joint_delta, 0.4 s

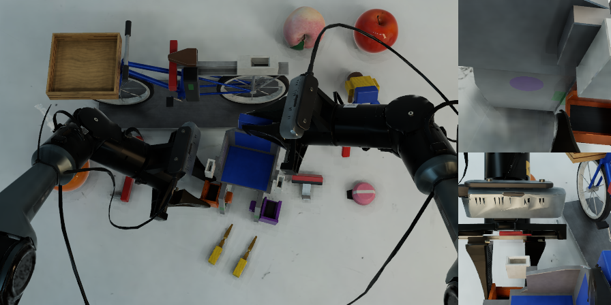R joints 10 113 -80 76 59 -112, 416 -36 180, 19 87 -45, 98 -22 0, 14. L joints -13 123 -79 -58 65 116, 347 38 60, -17 -74 -65, -98 16 7, 39. Camera 96 -8 934, 34 1 -94, 2 -100 0

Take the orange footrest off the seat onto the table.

R500500495490492514486 L526467501595492381494
